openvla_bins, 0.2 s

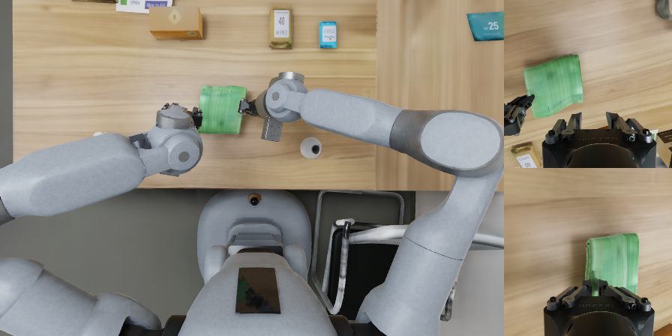R -33 -172 981, -40 -8 91, -91 -11 -41, 10. L -169 -155 830, -10 -39 92, -97 -17 -17, 40. Camera 1061, 0 3 -100

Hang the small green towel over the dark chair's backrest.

143 136 106 127 127 145 0 128 128 128 128 128 128 100
